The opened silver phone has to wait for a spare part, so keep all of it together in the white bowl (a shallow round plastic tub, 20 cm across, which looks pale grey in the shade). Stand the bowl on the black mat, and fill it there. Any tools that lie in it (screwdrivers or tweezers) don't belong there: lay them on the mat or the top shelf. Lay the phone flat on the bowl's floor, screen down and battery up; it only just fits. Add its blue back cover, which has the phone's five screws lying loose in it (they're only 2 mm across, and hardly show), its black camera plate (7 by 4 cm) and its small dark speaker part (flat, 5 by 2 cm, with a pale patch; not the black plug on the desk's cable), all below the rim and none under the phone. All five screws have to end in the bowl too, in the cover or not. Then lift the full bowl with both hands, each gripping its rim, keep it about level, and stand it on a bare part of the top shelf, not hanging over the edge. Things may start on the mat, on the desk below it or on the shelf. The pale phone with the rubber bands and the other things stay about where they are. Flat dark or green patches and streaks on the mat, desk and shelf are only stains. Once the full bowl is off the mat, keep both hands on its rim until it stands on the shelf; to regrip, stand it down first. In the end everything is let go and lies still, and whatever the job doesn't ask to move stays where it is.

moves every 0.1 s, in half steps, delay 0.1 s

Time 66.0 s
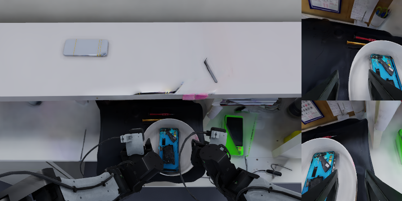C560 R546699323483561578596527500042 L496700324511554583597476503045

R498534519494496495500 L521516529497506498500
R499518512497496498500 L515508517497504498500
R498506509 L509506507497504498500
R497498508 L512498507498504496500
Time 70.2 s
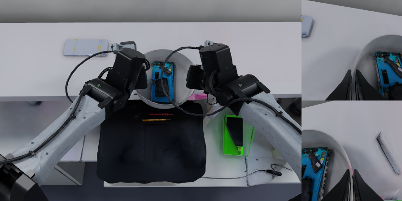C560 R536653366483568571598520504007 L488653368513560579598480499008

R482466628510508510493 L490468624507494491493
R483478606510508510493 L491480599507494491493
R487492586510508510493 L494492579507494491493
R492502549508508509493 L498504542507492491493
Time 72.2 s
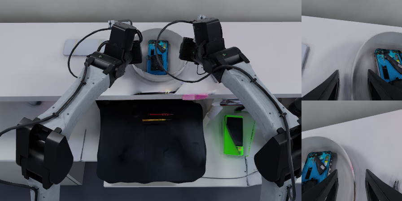C560 R533653391483563576597524502043 L484657391513560579598481499044

R513432487 L491400488511492486500
R517442458502500501500 L482402461510492487500
R526432431502498501500 L473394436513494487500
R534418407 L465382412514494485500
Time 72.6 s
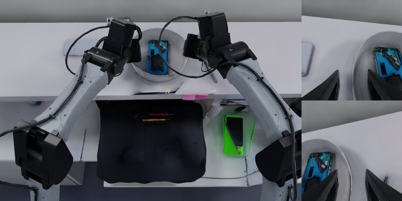C560 R536649388484565575597523500043 L483654388512563577598482500044

R537416397503498502500 L461384397514494485500
R531434411 L470400411513492487500
R523456432 L477422429510492487500
R510480457 L490446457509494489500
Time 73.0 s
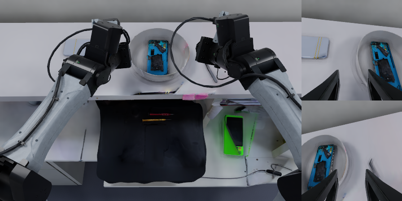C560 R542636374484563576597524501043 L477642374512560579598481499044

R504496475 L494460475506492489500
R499500484 L499464484507494491500
R498498486 L501460486509494489500
R498494486 L501460488509494489500
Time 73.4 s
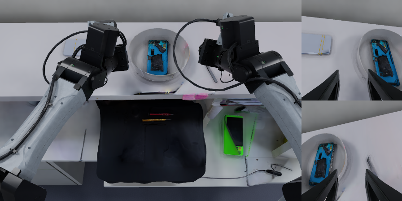C560 R543635372484563576597524501043 L476641372512561578598481500044

R498494486 L501456488510494487500
R497492488 L500460490509494489500
R497492490 L501468493508494493500
R498494493 L501482498505496496500
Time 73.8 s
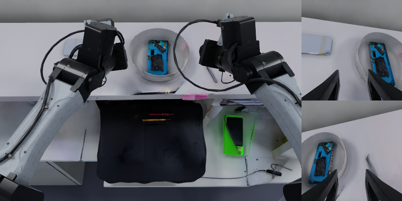C560 R544635371484564575597524501043 L475637370513559580597477501044

R497500498 L502494501
R496502499
R497502500
hold
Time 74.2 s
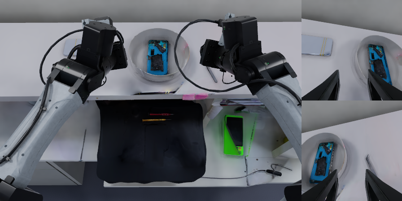C560 R544634370484563576597524501043 L475636370512557581597476503044

hold
hold
hold
hold
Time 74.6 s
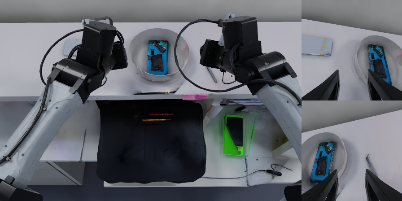C560 R544634370484563576597524501043 L475636370512557581597476503044

hold
hold
hold
hold
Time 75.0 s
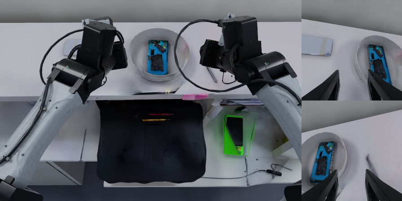C560 R544634370483564575597524501043 L475636370512557581597476503044

hold
hold
hold
hold
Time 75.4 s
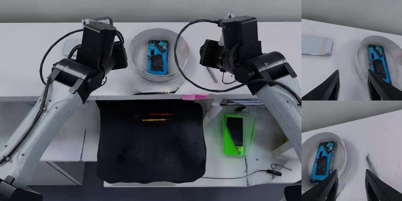C560 R544634370483564575597524501043 L475636370512557581597476503044

done
